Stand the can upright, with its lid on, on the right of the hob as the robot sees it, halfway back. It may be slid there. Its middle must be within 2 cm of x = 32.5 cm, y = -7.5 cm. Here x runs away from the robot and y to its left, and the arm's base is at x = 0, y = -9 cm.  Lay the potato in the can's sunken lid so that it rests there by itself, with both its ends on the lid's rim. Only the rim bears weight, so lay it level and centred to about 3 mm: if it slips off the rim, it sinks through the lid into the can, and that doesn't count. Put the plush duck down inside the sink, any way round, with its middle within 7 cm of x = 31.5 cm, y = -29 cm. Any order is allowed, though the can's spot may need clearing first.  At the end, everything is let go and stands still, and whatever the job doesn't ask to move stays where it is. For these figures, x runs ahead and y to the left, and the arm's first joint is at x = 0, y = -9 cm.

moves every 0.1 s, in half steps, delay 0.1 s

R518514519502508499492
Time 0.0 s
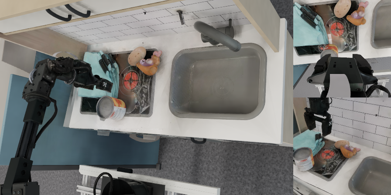C555 R368647299500600498401500517049

R540530533500516497492
R539530529499514498495
R546532531497516500500
R552536539499520498500
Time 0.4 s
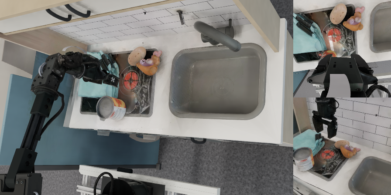C555 R371651304500600500403500522042

R557542543499522498500
R556544542497522500500
R553542538498522501500
R547536533498520501500
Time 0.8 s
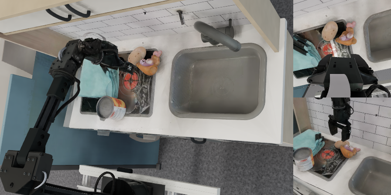C555 R380658313500600501406500533042

R539528524498516501500
R533524519498514501500
R526520516498512501500
R525518512497510500500
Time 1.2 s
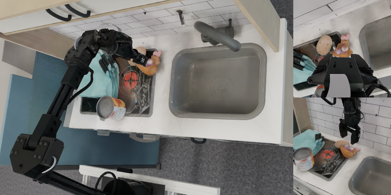C555 R385662319501600502409500541042

R520514508497510500500
R519512506498508501500
R519512506498508501500
R519512506498508501500
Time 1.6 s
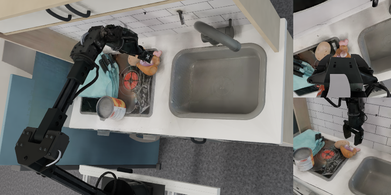C555 R387664321501600502410500544042

R518512505498508501500
R515508504498506501500
R512506499498506501500
R508504497
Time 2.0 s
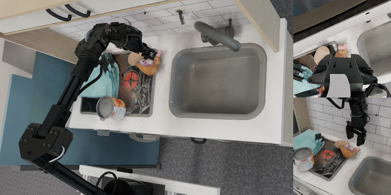C555 R389666323501600503411500546042

R509504496
R508504494
R507504495
R507504495
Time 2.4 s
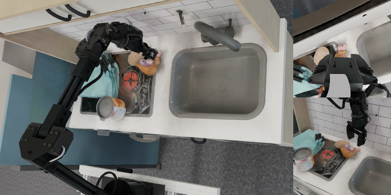C555 R390666323501600503411499546042

R502502496
hold
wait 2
R500522497
R499538496497500500500
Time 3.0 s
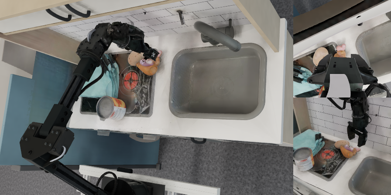C555 R390666323501600503412499547042

R499542496
R500538493
R499532496
R500524497
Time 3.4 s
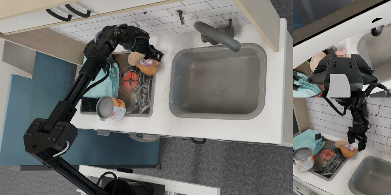C555 R390672323501600503412499548042

R499518496
R499516496
R499518496
R500520497
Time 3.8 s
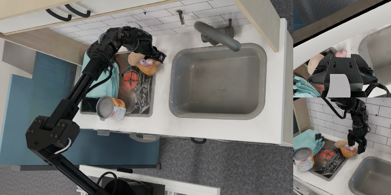C555 R390675323501600503412499548042

R499520496
R499514496
R499508496
R500506497
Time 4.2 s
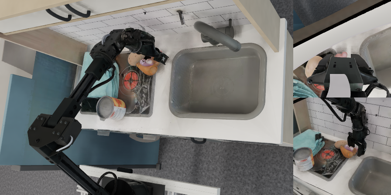C555 R390678323501600503412499548042

R500504497500500500494
R500502497500500500494
R500502497499500498488
R500502497498500501488
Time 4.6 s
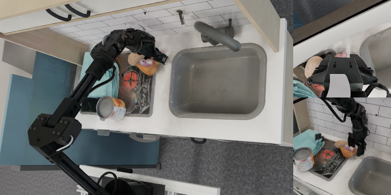C555 R390678323501600503412499548035

R499500498500500500488
R499502498500498500488
R499502498500498500488
R500500500500500500489
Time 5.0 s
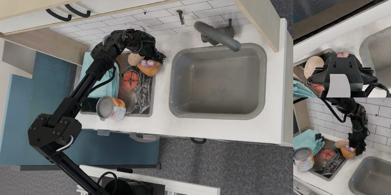C555 R390679323501600502412499548019

R501500502500500500490
R500500500500498500491
R500498500500500500494
R501500502500500500494
